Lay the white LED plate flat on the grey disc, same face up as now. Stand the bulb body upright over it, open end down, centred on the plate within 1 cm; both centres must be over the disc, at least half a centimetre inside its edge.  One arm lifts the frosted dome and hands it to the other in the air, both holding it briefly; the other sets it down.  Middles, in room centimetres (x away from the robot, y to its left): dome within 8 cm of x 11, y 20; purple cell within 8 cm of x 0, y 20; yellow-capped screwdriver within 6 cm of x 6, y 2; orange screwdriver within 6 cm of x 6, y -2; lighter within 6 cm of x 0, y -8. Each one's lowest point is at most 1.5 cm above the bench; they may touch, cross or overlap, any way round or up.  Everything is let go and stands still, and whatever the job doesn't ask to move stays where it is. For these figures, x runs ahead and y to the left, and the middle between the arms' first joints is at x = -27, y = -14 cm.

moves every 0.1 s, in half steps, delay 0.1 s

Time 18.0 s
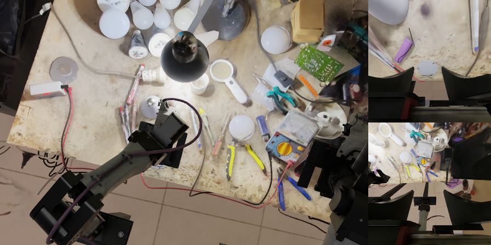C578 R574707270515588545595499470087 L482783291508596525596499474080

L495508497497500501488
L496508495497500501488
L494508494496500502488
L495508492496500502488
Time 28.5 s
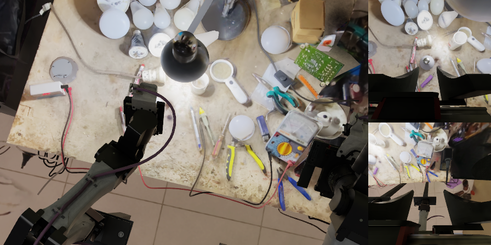C578 R574707270515588545595499470087 L476758321516553583599498483049

L494516503500492504500
L497516501500494504500
L500516500
L498518499
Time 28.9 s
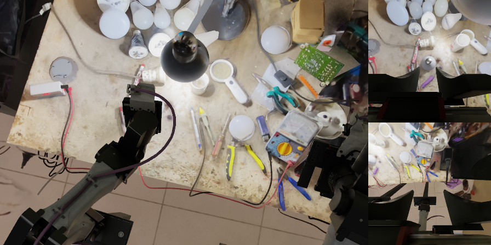C578 R574707270515588545595499470087 L475758322512552584599498487047

L498516499
L500510500
L502504501
hold
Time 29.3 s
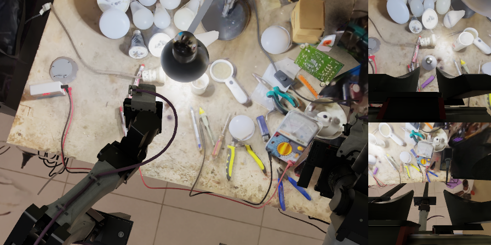C578 R574707270515588545595499470087 L475760322510553584599500489047

hold
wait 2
L503510511
L506520522
L503532530
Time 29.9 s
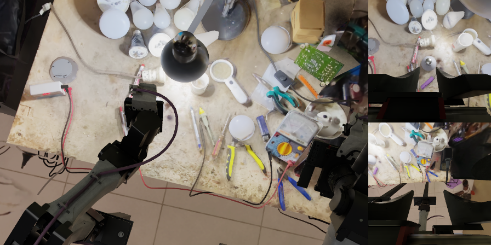C578 R574707270515588545595499470087 L475760323510552585599499489047

L504536533
L501530533
L501524531
L503510523
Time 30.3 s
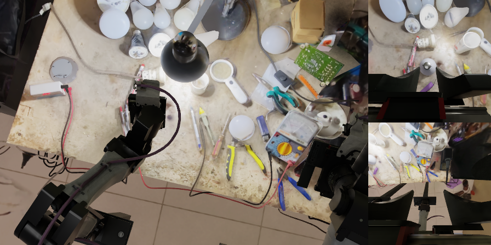C578 R574707270515588545595499470087 L476767327509553584599499489047

L503496515
L504488514
L504486514
L504486514
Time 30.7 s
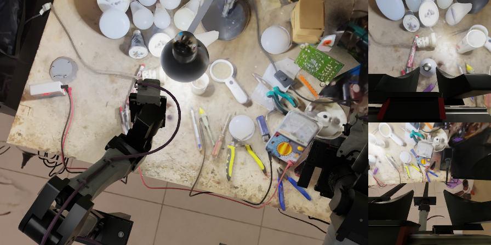C578 R574707270515588545595499470087 L476769328509554583599500489047

L502486513
L504486514
L505486512
L506488510
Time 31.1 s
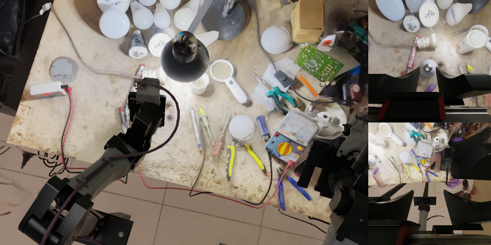C578 R574707270515588545595499470087 L476769328510554583599500488047

L504492505
L502496501
hold
hold
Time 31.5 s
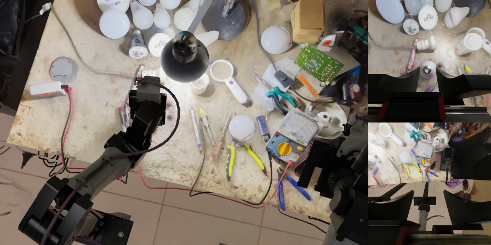C578 R574707270515588545595499470087 L477768329511554584599500488047

L500498500500500500492
L500498500500500500492
L500500500500500500484
L500500500500500500484
L500500500500500500484
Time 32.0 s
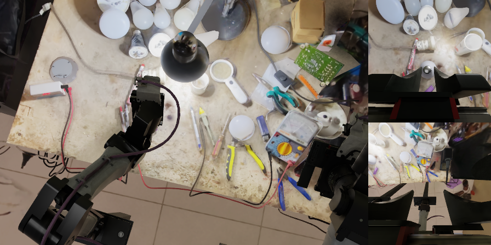C578 R574707270515588545595499470087 L477767329511553584599499488031

L500500500500500500484
L500500500500500500486
L500500500500500500487
L500500500500500500492
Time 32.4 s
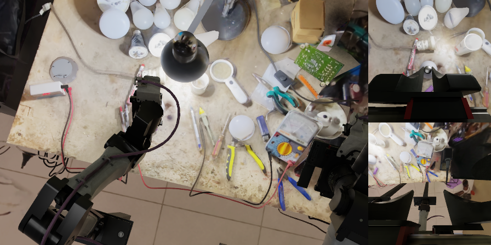C578 R574707270515588545595499470087 L477767329511553584599499488022

L500500500500500500492
L500500500500500500492
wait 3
L500478500
L500456500
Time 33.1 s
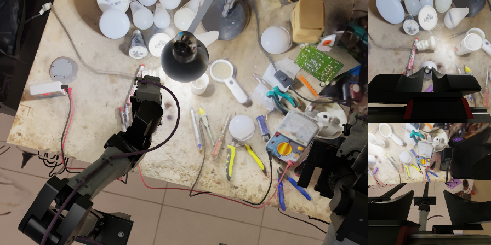C578 R574707270515588545595499470087 L477767329511554584599500488022

L490426508
L485398521506500494490
L457406549508488495490
L435428566508478495490
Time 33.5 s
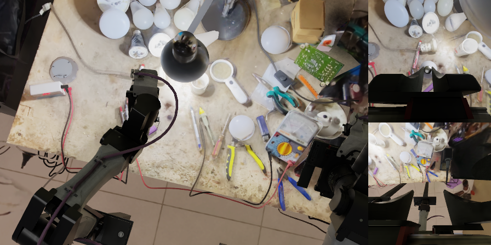C578 R574707270515588545595499470087 L474758331509556583599500489022

L409462576504472498490
L397488576500472500490
L388508568496476502490
L385514562496478502490
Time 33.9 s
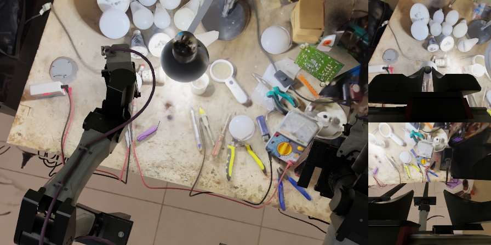C578 R574707270515588545595499470087 L458750345495552585600498507022

L383512556499476502490
L382510554500472500490
L383514545500470500490
L382518542500470500490
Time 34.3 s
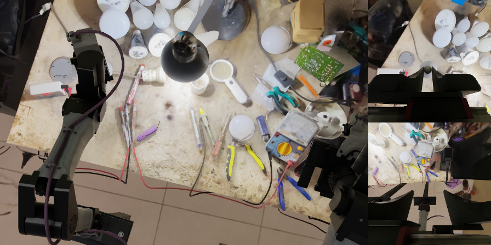C578 R574707270515588545595499470087 L436752354479553582597499525022

L404518534500476500490
L425514525500482500490
L461508514500490500490
L485504510
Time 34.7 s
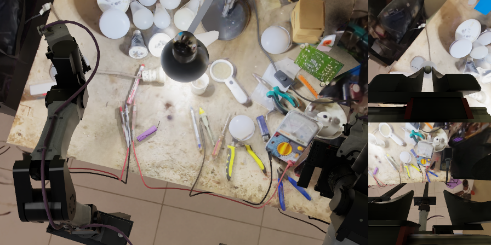C578 R574707270515588545595499470087 L419755359468554578592500538022

L499502506
L501502505
L501502505
L501504505
L502504504
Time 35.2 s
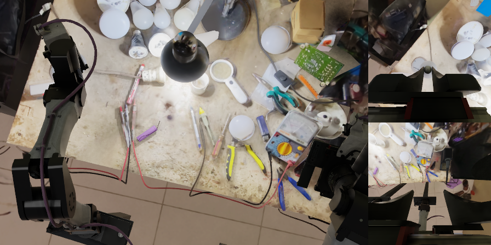C578 R574707270515588545595499470087 L418755359467554578592499539022

hold
hold
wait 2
L473504503
L445510502
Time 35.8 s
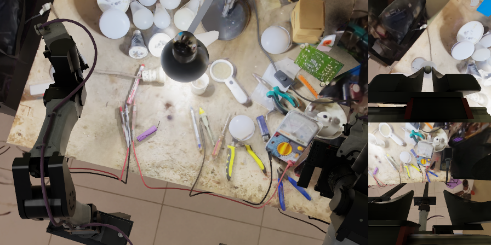C578 R574707270515588545595499470087 L418755360467553578592499539022

L427518501
L431526499
L459536499496506502490
L477544496495508501490
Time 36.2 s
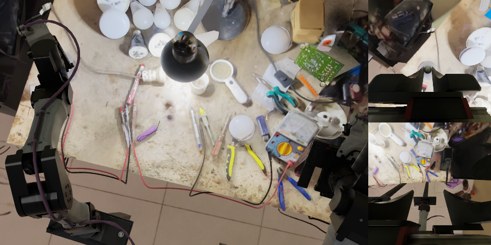C578 R574707270515588545595499470087 L407757361465552578591498542022

L493554491495506501490
L497564485493504500490
L500560477489504498490
L501552470487502499490
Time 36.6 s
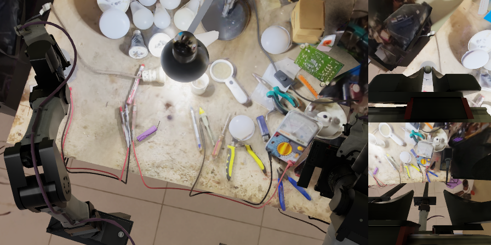C578 R574707270515588545595499470087 L405760364466549580592498540022

L501536475488502500490
L501532475491500499490
L500532477491500499490
L501532475491500499490
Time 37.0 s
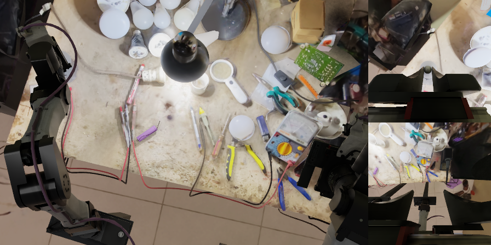C578 R574707270515588545595499470087 L405762363467550580592498539022

L500524481491500499490
L498514487
L499506495
L500504496
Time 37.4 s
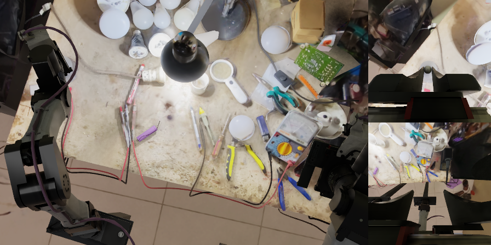C578 R574707270515588545595499470087 L405765361467553578592499539022

L500504496
L499504497
L501500498
hold
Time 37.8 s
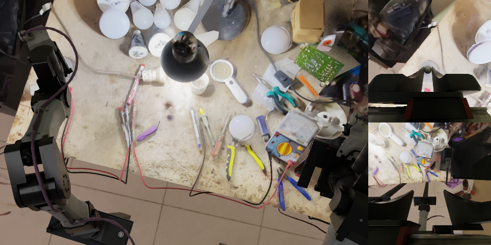C578 R574707270515588545595499470087 L405765360467554578592499539022

hold
hold
hold
L500498500502500501540
L500498500502500501540
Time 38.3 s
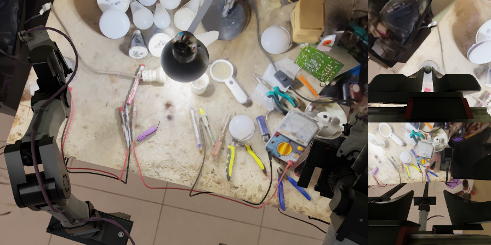C578 R574707270515588545595499470087 L405766360467554578592499539028

L500498500500500500535
L501496503502500501508
L500494504502500501505
L500494504
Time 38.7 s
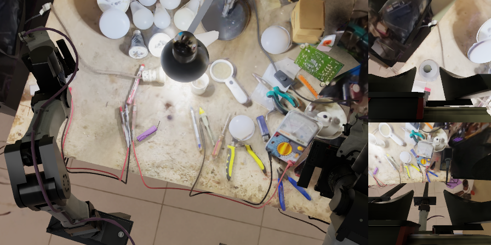C578 R574707270515588545595499470087 L405766360467554577592500539068

L500494504
L500494504
L504474493
L509454484
L531442467502506501500
L549434459506510501500
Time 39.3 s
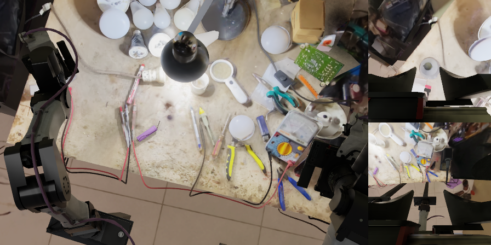C578 R574707270515588545595499470087 L405765357467556576592500539068

L570454448498530503500
L585480443488548505500
L597498434481562505500
L613500430481572505500
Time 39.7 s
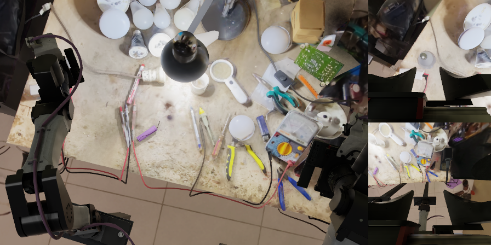C578 R574707270515588545595499470087 L414758349477558578596503527068

L630502426485574505500
L636506422488572505500
L634514419486568504492
L625520418484564504492
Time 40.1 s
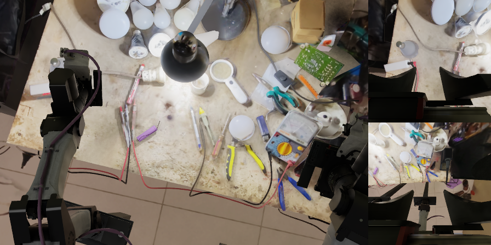C578 R574707270515588545595499470087 L433759336503566575599506491067

L614520425484566504484
L604520429484568504484
L602522430485570503484
L606524426485572503488
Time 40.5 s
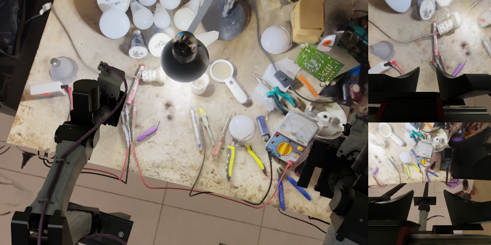C578 R574707270515588545595499470087 L451763324524575562590506458046

L607526424483572501493
L606528423483568501500
L587526435486556501500
L570522448487544502500
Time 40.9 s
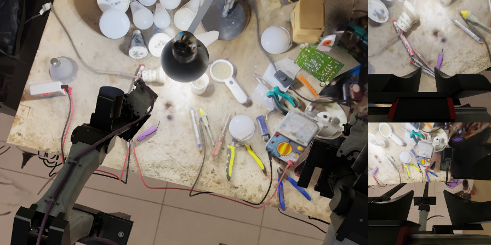C578 R574707270515588545595499470087 L467767313542580543569502428037

L542514469491528499500
L524506484494516499500
L515498495498508496500
L512496495498506496500
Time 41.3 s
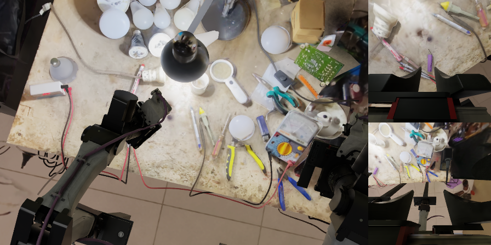C578 R574707270515588545595499470087 L472770308546582534559500419037

L512498495498504496500
L512498495
L511498497
L507498500
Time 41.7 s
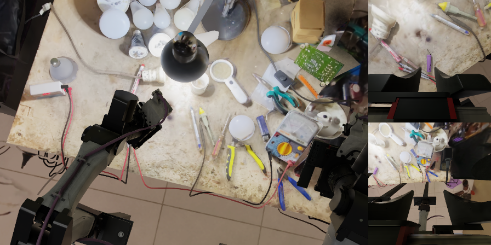C578 R574707270515588545595499470087 L473770307547582533558499418037

L504496500
L502494504
L502494504
L502494504
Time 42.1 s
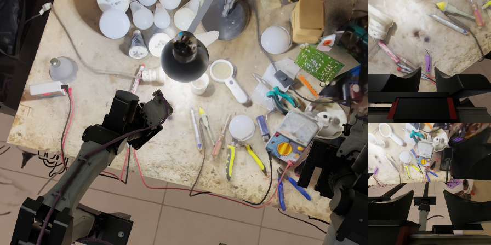C578 R574707270515588545595499470087 L474770307548582531557498418037

L501496503
hold
hold
hold
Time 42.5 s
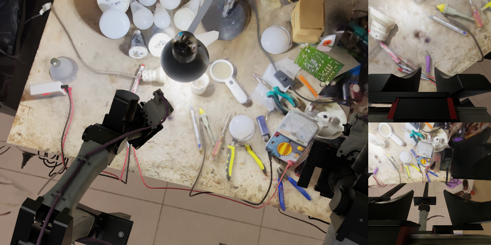C578 R574707270515588545595499470087 L474770307548582532557498418037

hold
L500516500
L500532500
L497548498
L491566483494498503500
L487572474490498506500
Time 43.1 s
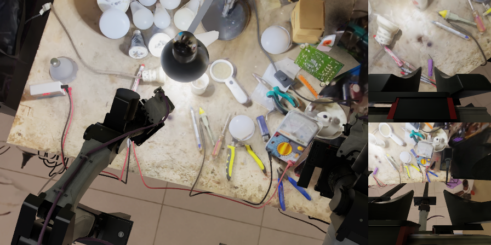C578 R574707270515588545595499470087 L475771310549580535557501418037

L486566476490498506500
L487548478492498505500
L487536478494498503500
L489528480495498504500
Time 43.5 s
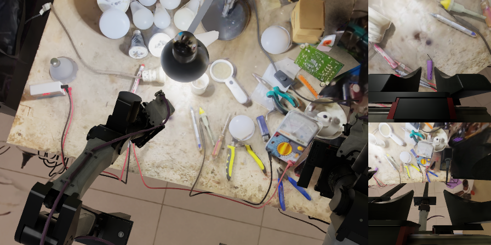C578 R574707270515588545595499470087 L475777310549581534557500418037

L489526480495498504500
L489524480495498504500
L486524480495498504500
L489518487495498504500
